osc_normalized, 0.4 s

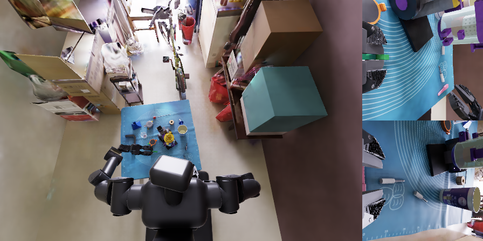R 160 -77 54, 76 27 -59, 33 -94 0, 36. L 288 223 47, -1 -84 -54, -100 2 0, 8. Camera 74 -34 1341, 35 0 -94, -2 -100 -1

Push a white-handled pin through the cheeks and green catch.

[0.032, -0.012, -0.067, 0.000, 0.000, 0.000, 0.15, 0.000, 0.000, 0.000, 0.000, 0.000, 0.000, 1.00]
